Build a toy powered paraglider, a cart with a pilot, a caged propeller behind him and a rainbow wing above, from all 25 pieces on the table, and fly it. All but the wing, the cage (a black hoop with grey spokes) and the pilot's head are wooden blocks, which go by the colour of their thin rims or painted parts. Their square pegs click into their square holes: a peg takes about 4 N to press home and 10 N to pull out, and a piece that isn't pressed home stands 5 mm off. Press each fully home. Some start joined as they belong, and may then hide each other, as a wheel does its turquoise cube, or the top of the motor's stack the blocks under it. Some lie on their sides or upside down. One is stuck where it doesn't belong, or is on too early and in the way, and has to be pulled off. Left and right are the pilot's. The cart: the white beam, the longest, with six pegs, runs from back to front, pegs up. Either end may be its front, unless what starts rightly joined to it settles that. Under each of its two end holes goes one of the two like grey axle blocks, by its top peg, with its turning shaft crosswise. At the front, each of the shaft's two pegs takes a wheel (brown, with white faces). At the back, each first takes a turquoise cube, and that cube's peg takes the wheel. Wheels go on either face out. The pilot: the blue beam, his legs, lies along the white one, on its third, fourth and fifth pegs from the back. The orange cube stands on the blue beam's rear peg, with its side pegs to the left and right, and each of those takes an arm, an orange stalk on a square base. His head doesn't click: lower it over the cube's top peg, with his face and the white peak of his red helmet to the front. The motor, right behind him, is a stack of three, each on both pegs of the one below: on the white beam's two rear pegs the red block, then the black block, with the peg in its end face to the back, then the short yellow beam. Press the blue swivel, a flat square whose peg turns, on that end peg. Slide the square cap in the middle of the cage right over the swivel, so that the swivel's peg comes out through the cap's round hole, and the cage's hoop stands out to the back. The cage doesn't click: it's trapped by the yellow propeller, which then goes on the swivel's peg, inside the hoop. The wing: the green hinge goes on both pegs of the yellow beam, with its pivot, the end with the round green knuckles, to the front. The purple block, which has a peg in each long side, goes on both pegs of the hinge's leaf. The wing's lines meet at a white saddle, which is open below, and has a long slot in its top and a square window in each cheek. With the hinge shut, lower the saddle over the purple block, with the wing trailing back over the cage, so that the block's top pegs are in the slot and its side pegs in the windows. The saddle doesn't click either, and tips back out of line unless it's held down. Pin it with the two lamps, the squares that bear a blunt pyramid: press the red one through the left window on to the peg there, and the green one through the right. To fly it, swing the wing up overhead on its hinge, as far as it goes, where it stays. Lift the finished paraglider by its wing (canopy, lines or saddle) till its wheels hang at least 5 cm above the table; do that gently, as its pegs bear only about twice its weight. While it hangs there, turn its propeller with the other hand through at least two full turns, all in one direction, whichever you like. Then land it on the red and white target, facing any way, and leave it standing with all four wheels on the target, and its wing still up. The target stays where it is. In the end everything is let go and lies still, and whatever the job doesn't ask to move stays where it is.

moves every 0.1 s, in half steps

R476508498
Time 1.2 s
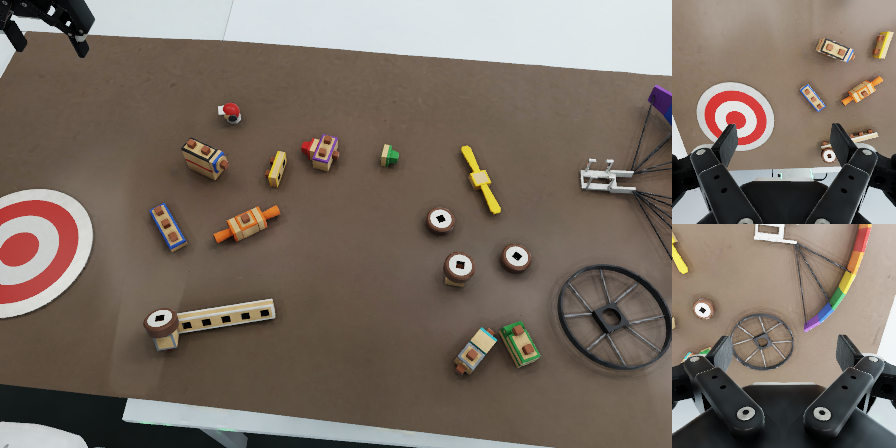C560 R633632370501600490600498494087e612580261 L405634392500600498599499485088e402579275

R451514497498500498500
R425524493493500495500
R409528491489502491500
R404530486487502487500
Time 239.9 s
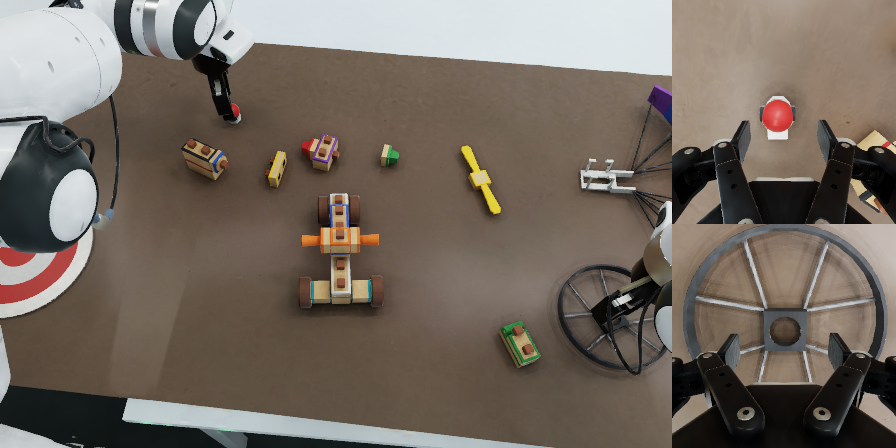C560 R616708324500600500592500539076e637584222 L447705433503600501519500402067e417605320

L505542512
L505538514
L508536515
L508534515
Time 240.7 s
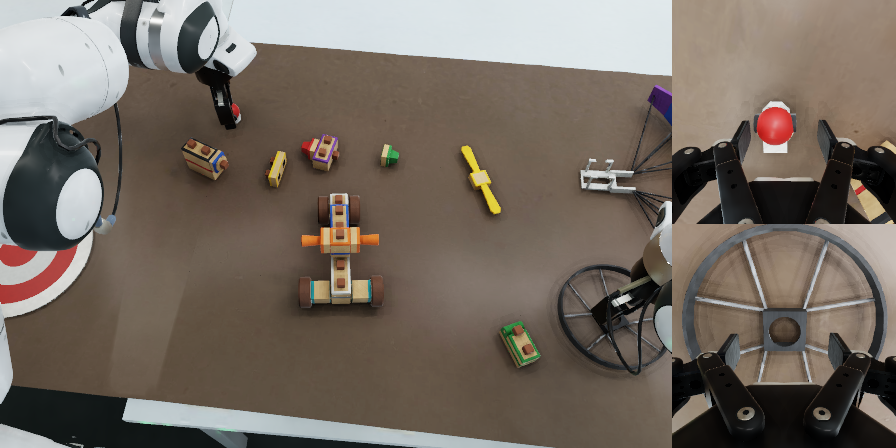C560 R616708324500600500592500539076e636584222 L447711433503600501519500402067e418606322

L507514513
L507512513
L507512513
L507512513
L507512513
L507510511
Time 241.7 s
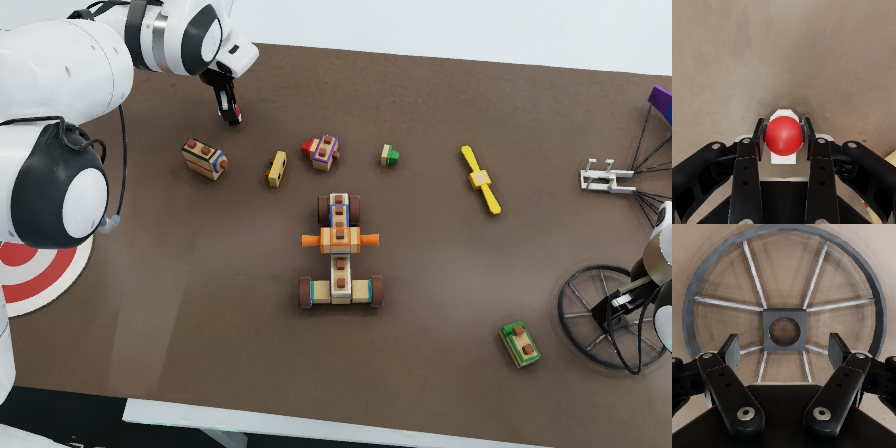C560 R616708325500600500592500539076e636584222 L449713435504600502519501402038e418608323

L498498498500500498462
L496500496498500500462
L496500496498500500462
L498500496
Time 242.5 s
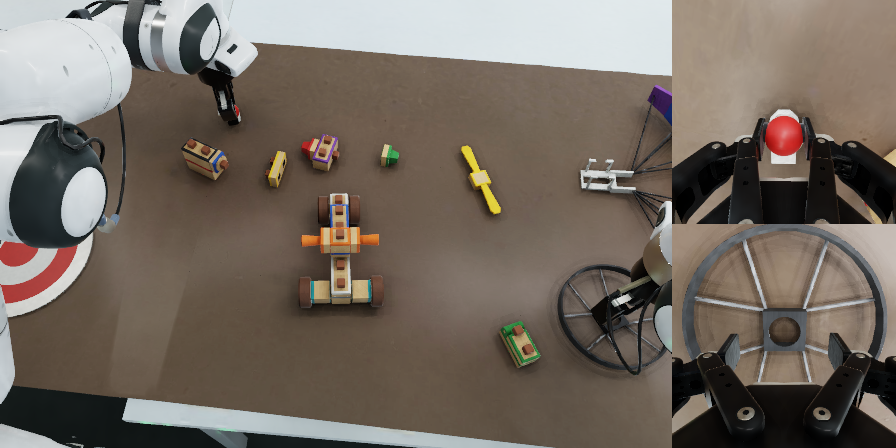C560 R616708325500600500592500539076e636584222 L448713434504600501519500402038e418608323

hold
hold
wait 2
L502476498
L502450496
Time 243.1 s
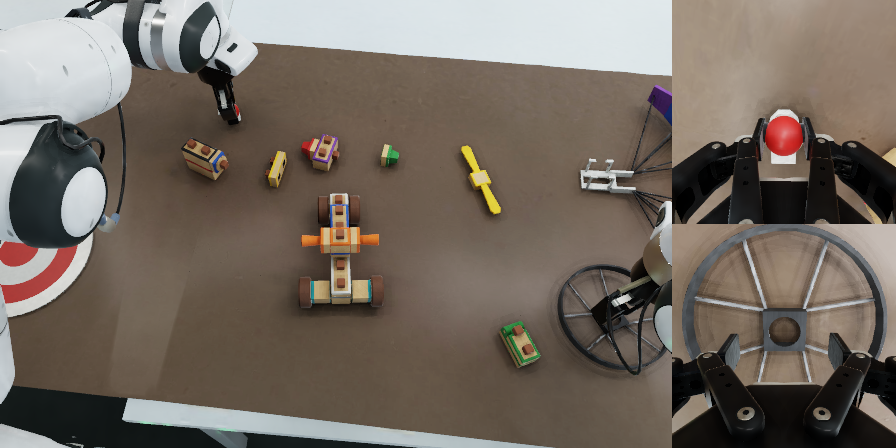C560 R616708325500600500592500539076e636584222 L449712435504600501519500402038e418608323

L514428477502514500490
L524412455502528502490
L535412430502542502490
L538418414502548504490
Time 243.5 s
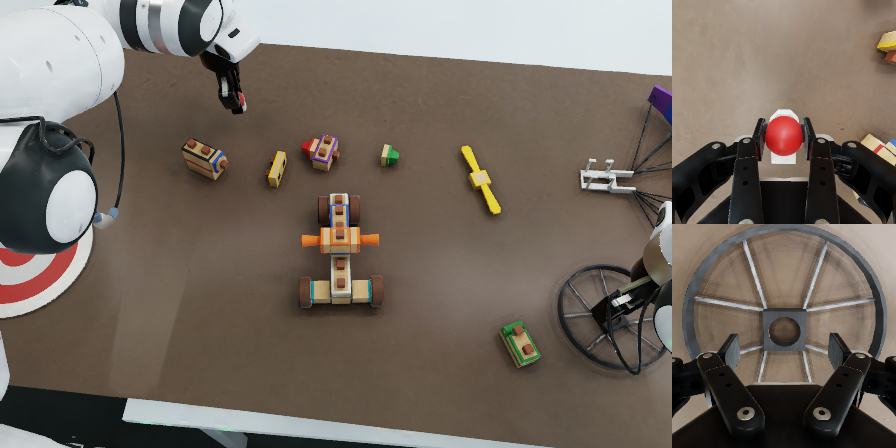C560 R616708325500600500592500539076e636584222 L454701431506600501505500400038e417604319

L537432404503550506490
L532444400503548508490
L518462416503538510490
L518466418505538510490
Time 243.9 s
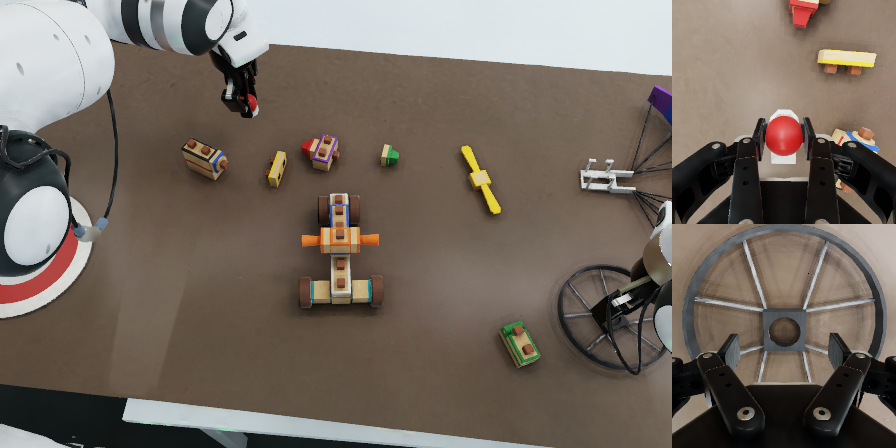C560 R616708325500600500592500539076e636584222 L462692421507600500482501402038e417596311

L520468416505540510490
L515472428505534508490
L518470422505536508490
L522468417505540508490
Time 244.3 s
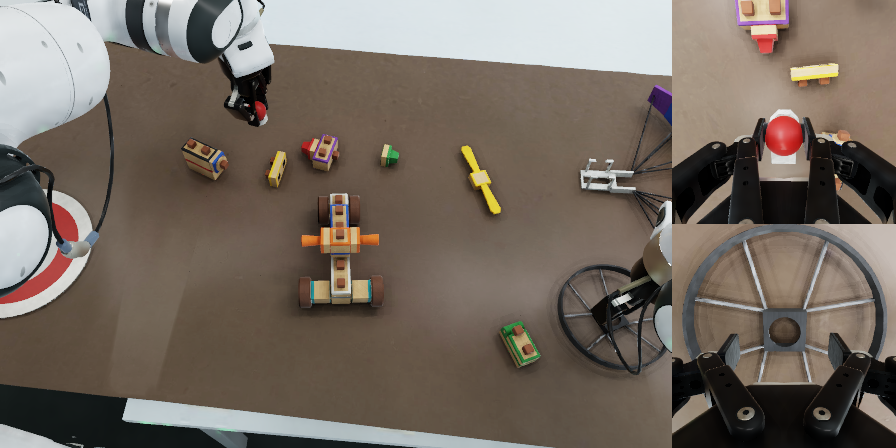C560 R616708325500600500592500539076e636584222 L467688412506600499464502407038e417592305

L515472426505534508490
L520470422505536510490
L522470417505540510490
L517476428505534508490
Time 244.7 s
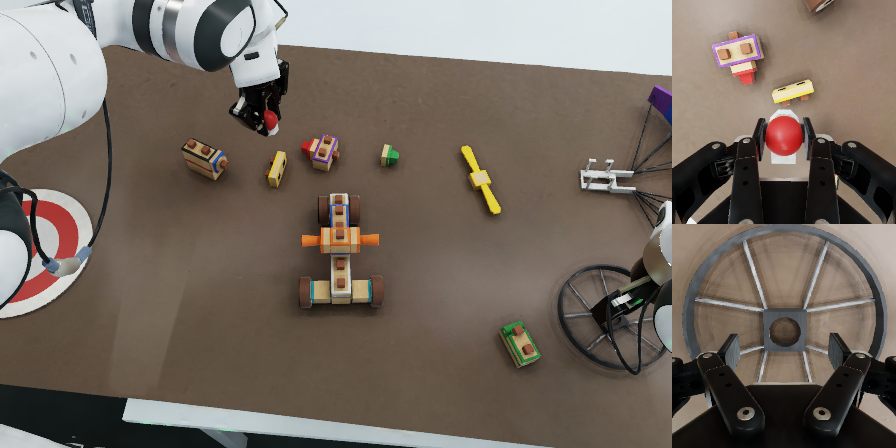C560 R616708325500600500592500539076e636584222 L473684403506600499447502415038e417589299

L518476424505536508490
L520474420507538507490
L515478428505534508490
L518478422507536507490
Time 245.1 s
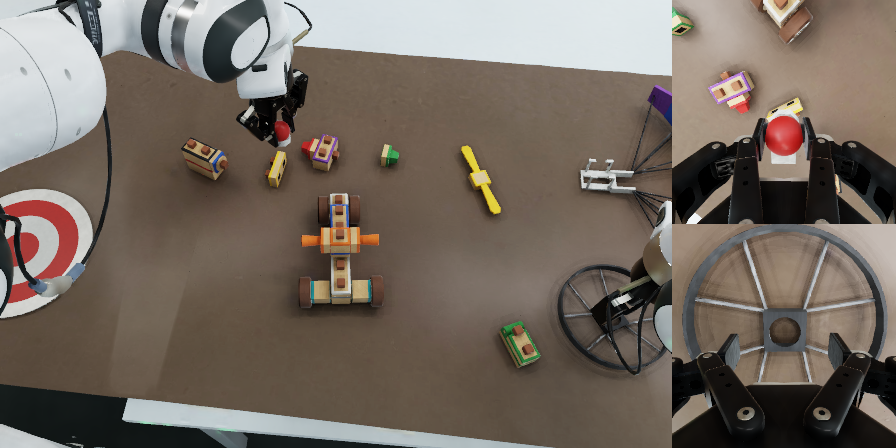C560 R616708325500600500592500539076e636584222 L479680394505600498432502426038e417586294

L522476417507540507490
L515482428505534508490
L518480422505536508490
L522480419505538508490
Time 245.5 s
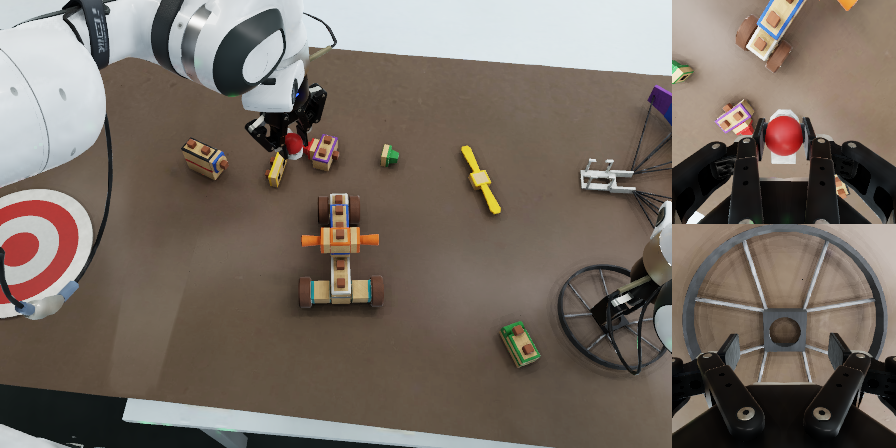C560 R616708325500600500592500539076e636584222 L485677384504600498420502440038e417584288

L517484430507532505490
L520484424507536505490
L522486419507538505490
L515488430505534506490
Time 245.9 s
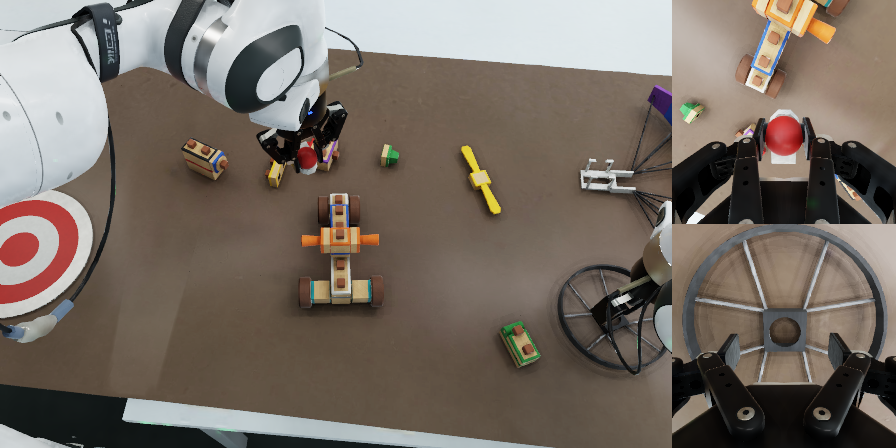C560 R616708325500600500592500539076e636584222 L491675375503600499410502457038e417582284

L520490424505536506490
L524490419504538504490
L519494430504532504490
L522496423504534504490
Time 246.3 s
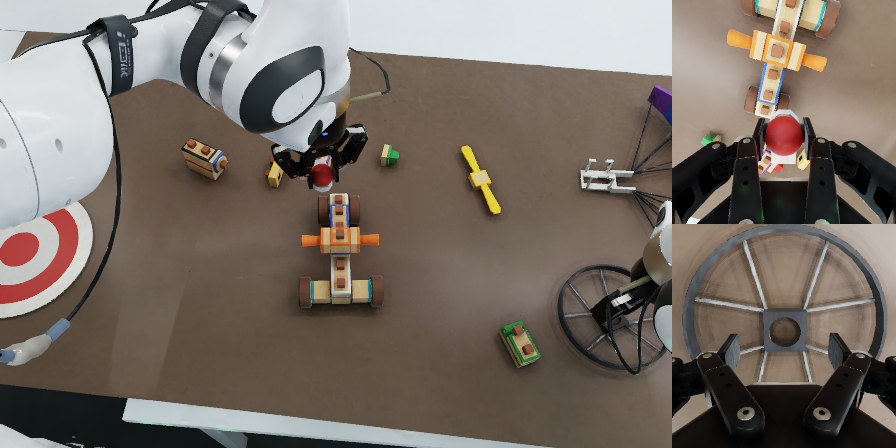C560 R616708325500600500592500539076e636584222 L497673367502600499404501472038e417581280

L522500421504536504490
L519502428504532504490
L515514434504528502490
L509520445504522502490
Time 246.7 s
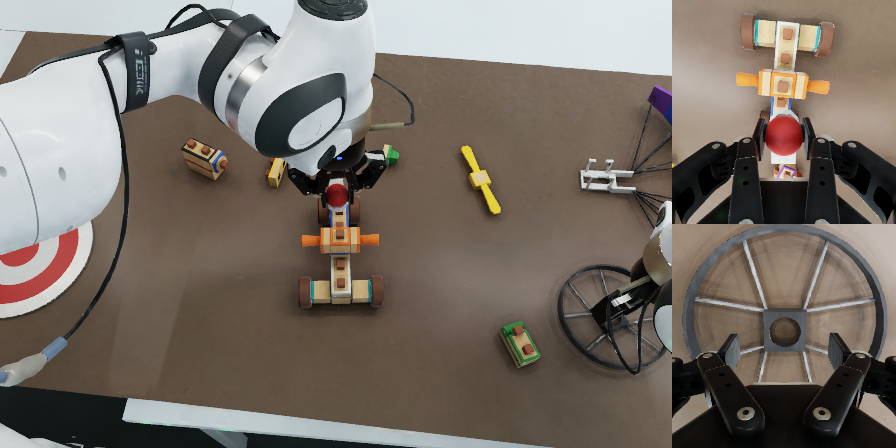C560 R616708325500600500592500539076e636584222 L502673358501600499401500489038e417581277

L503526453504518502490
L504526461504514500490
L501518472504510500490
L496518482506506499490
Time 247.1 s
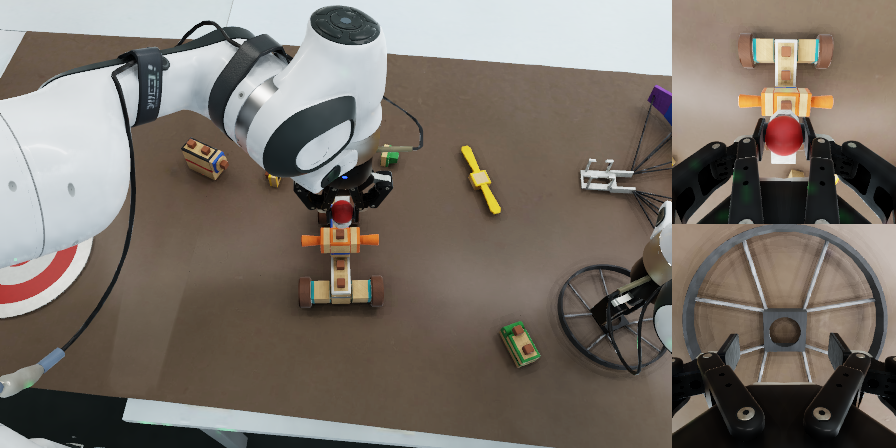C560 R616708325500600500592500539076e636584222 L504677352499600497400499497038e418581276

L495518488506502497490
L493522493506500497490
L493526493
L493526493
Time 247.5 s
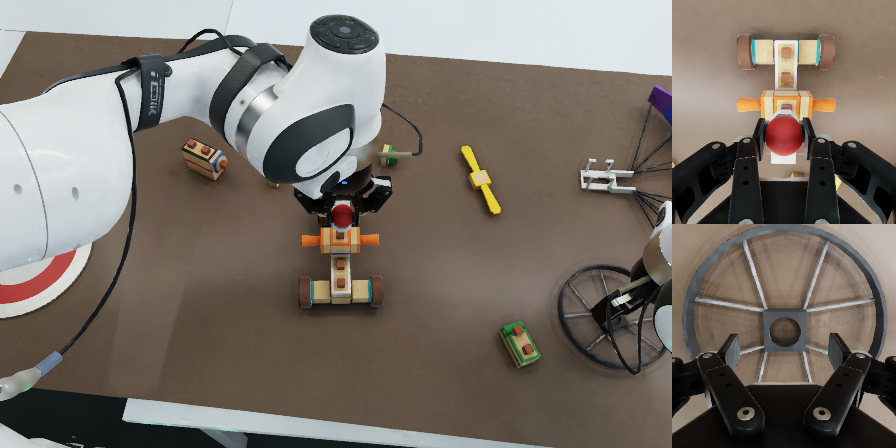C560 R616708325500600500592500539076e636584222 L504679352500600498400500498038e418581276

L493526493
L495520494
L495514494
L497510494
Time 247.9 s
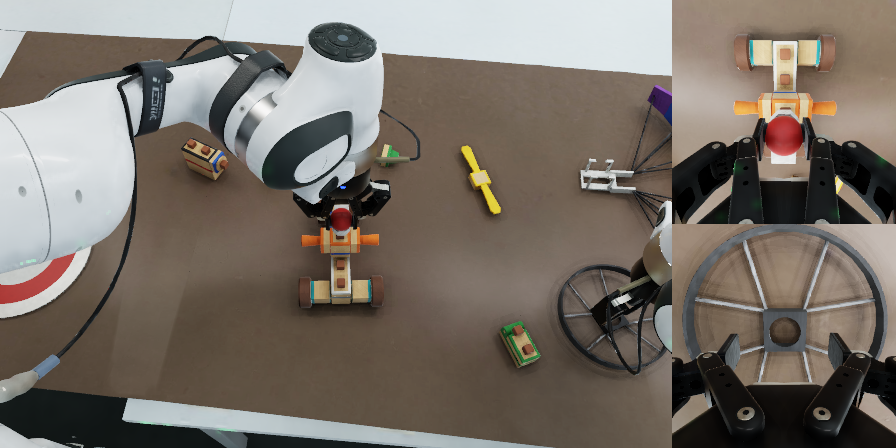C560 R616708325500600500592500539076e636584222 L504681351500600498400500498038e418581276

L498508496
L498508496
L498508496
L495508494
L493504495
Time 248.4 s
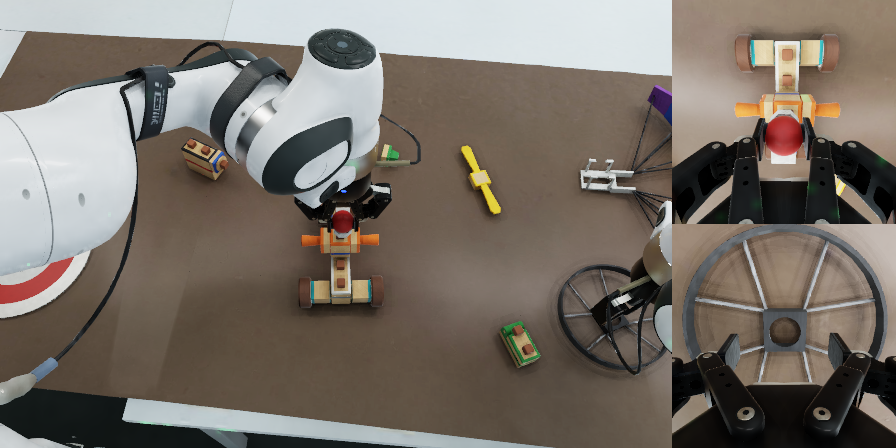C560 R616708325500600500592500539076e636584222 L505682351500600499400500498038e418581276

L492498497
L492494499
L494492501
L496496500
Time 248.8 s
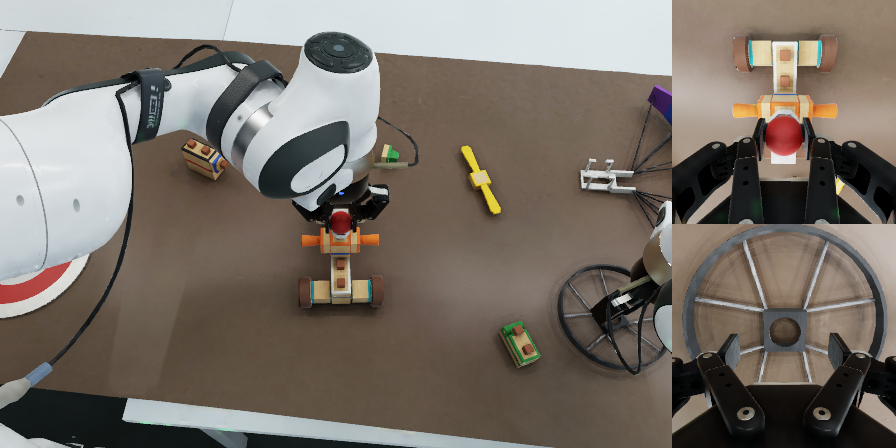C560 R616708325500600500592500539076e636584222 L504682351501600500400501498038e417580275

hold
hold
hold
hold
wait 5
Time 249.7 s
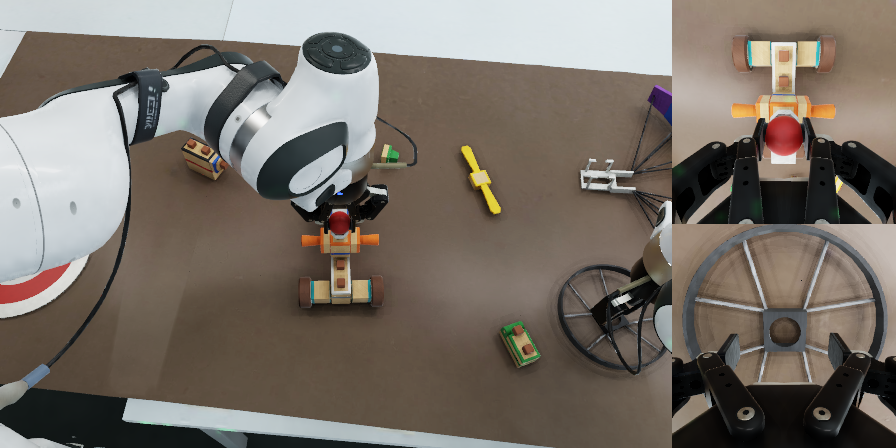C560 R616708325500600500592500539076e636584222 L503682351500600500400500498038e417580274

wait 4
L502504502
L502508502
L504508502
L504508500
L502508500
L502506500
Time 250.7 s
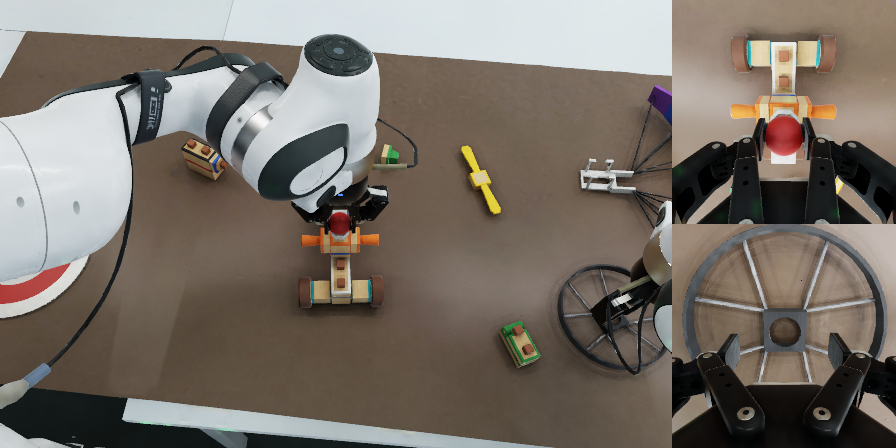C560 R616708325500600500592500539076e636584222 L503683351500600500400500498038e417580275

L502506502
L502506502
L502506500
L502506500
L502506500
L500504500
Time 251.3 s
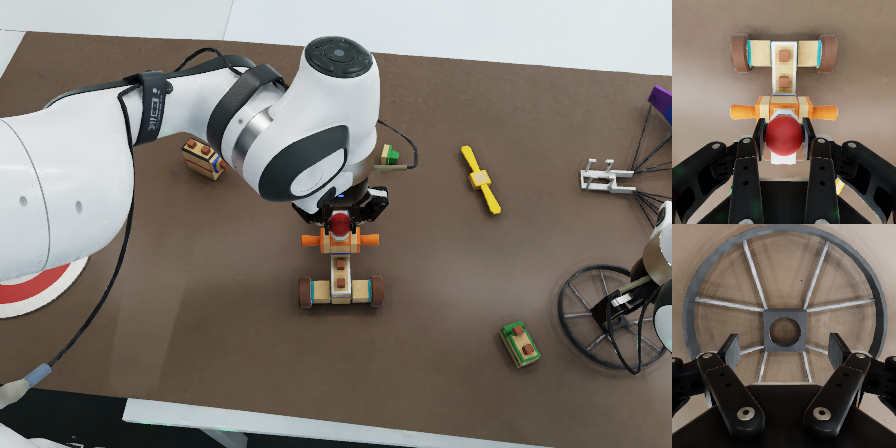C560 R616708325500600500592500539076e636584222 L504683351500600500400500498038e417581275

L500504500
hold
hold
L500502500
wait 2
L500502500
L500504500
L500504500
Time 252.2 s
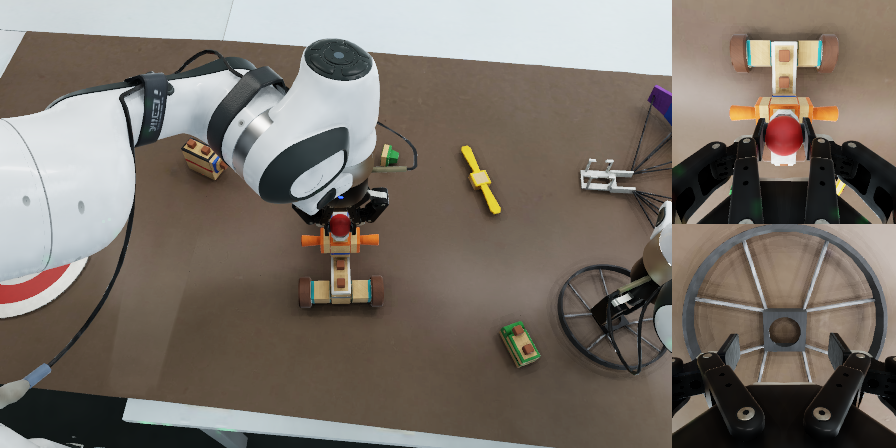C560 R616708325500600500592500539076e636584222 L504684351500600500400500498038e417581275

L500504500
L500508500
L500510500
L500512500
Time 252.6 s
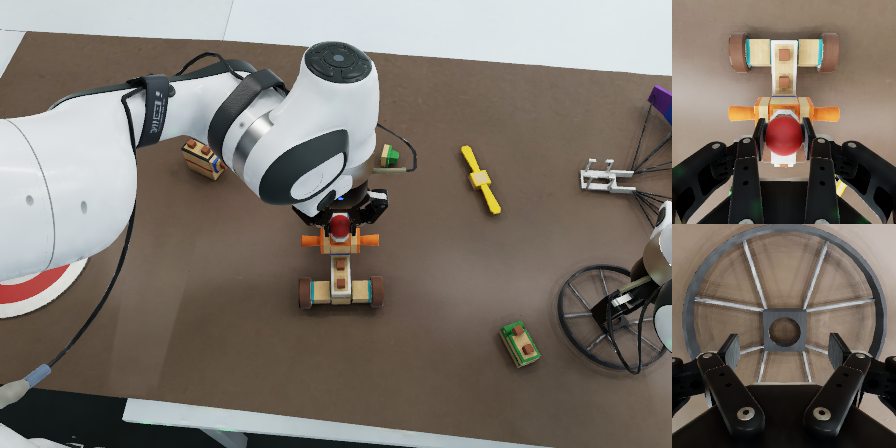C560 R616708325500600500592500539076e636584222 L504685351500600500400500498038e417581276

L500514500
L500510500
L502506500
hold
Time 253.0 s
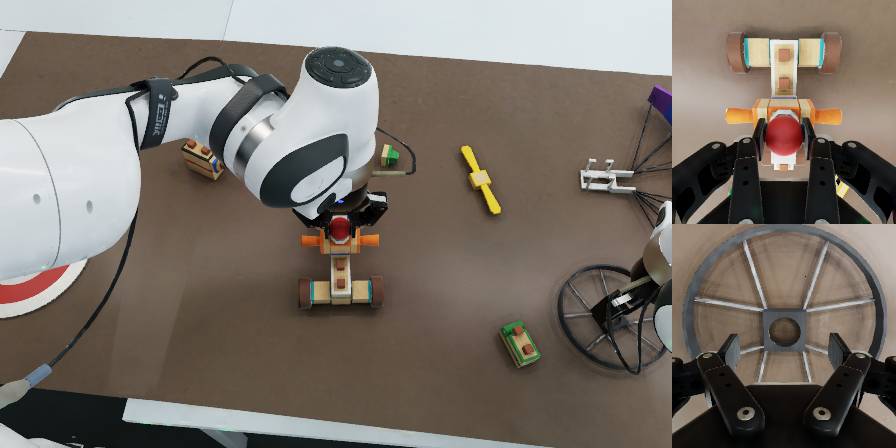C560 R616708325500600500592500539076e636584222 L503687351500600500400500498038e418581276

hold
hold
L500500500498500502517
L500500500498500502517
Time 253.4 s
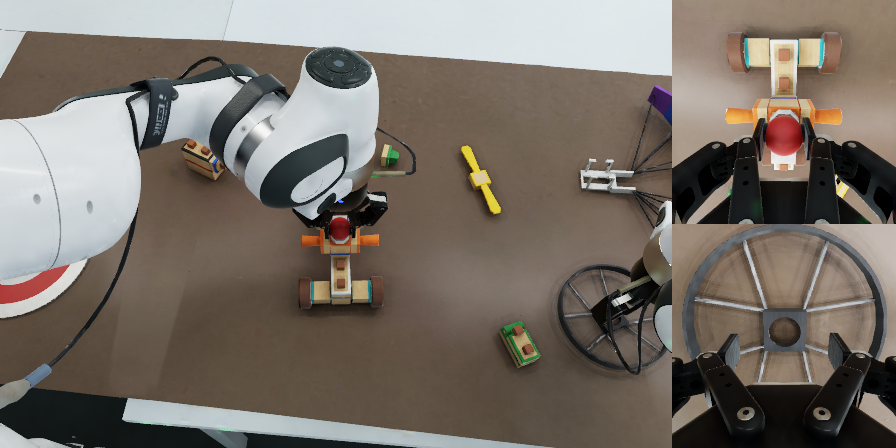C560 R616708325500600500592500539076e636584222 L503687351500600500400500498040e418581276

L500500500498500502517
L500500500498500500512
L502498500
hold
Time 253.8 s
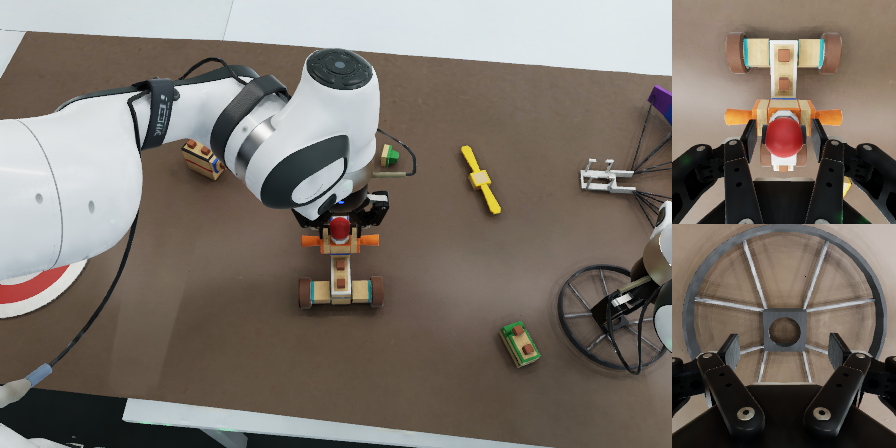C560 R616708325500600500592500539076e636584222 L504687351500600500400500498055e418581276

L502496500
hold
hold
hold
hold
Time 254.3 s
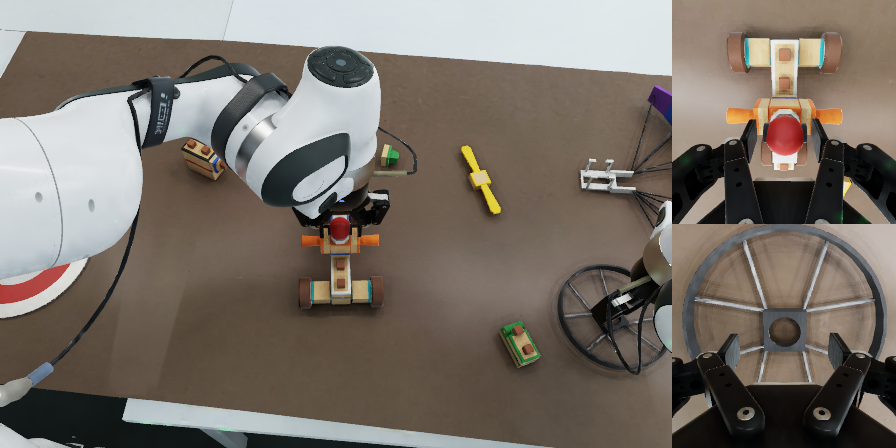C560 R616708325500600500592500539076e636584222 L504687351500600500400500498055e418581277

L500474498
L500448498
L494418503500498500500
L488394505
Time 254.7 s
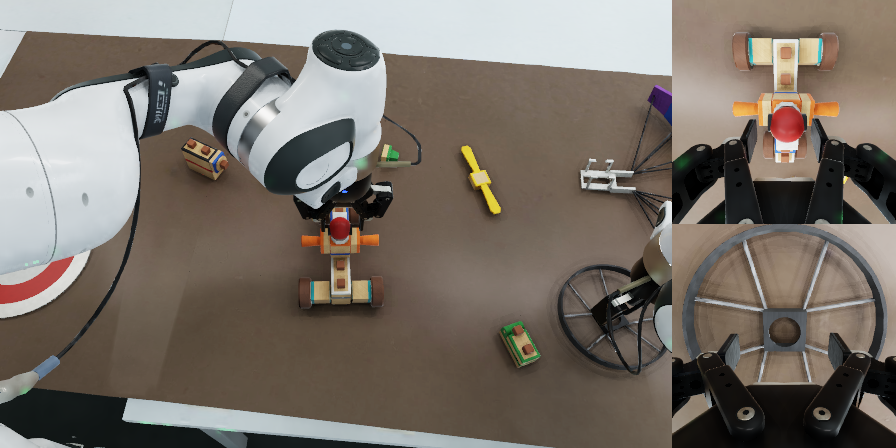C560 R616708325500600500592500539076e636584222 L504681352499600499400499498055e418581276

L464404520502486498500
L439422534502476498500
L428446539502472496500
L422466544500468496500
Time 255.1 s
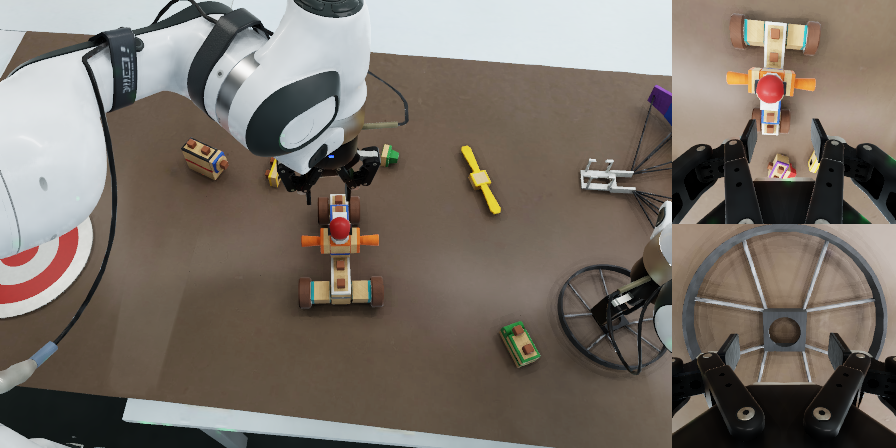C560 R616708325500600500592500539076e636584222 L498670358498600500401498488055e415580274

L420480544500466496500
L420486542500464496500
L442488526500474496500
L440492524500474496505
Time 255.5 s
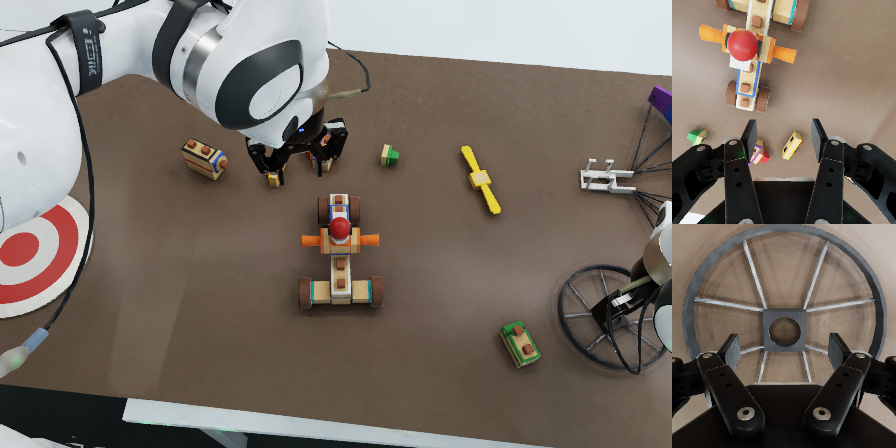C560 R616708325500600500592500539076e636584222 L488669366498600500403498474055e414580275

L436494527500472496505
L425496536500466496505
L438496526500474496500
L437502528500474496500
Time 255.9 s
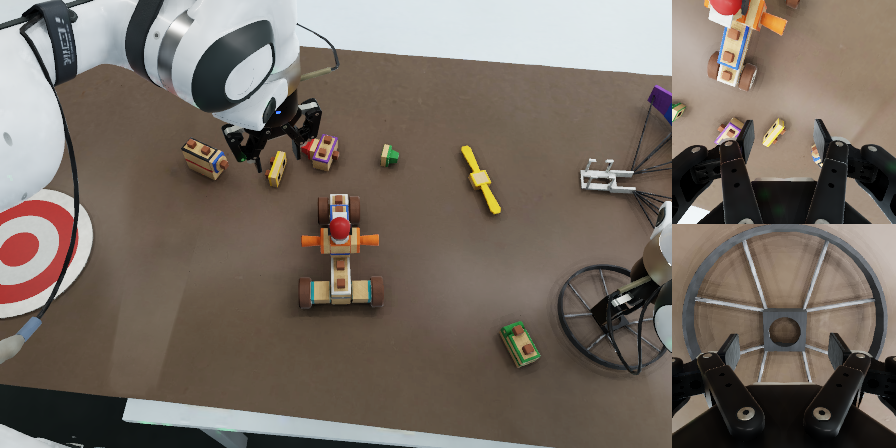C560 R616708325500600500592500539076e636584222 L478669373498600500408498460060e413580276

L437508530500472496500
L427512537500468496500
L444512528502474496500
L443518534502474496500
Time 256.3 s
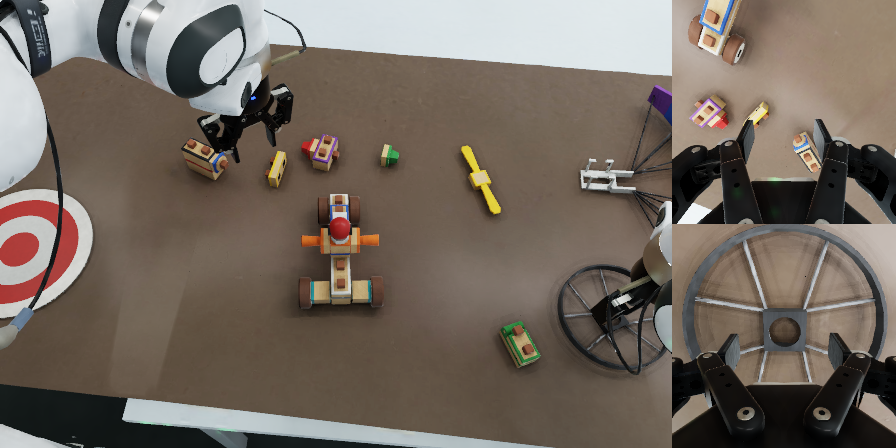C560 R616708325500600500592500539076e636584222 L469670379498600499415498448060e411580277

L444522538501472494500
L435528549503468494500
L450524539504476496500
L448526541504474496500
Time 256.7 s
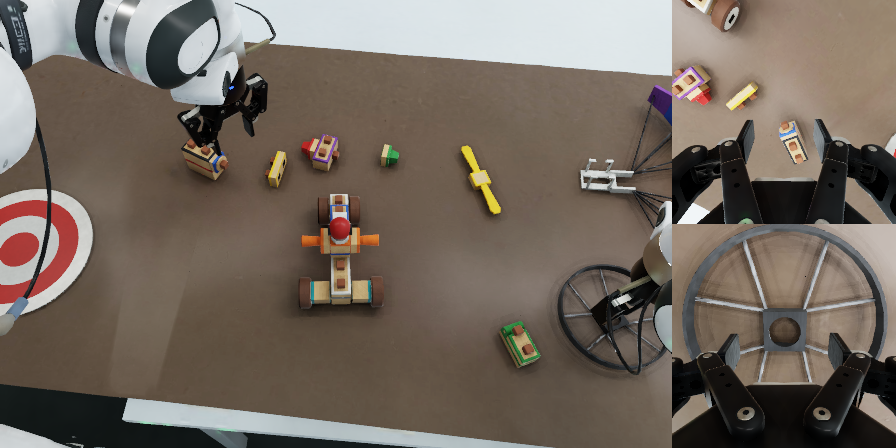C560 R616708325500600500592500539076e636584222 L460673385498600499422498437060e411580279

L448528543504472496500
L439532552504468496500
L450526541504476496500
L448530545504474498500
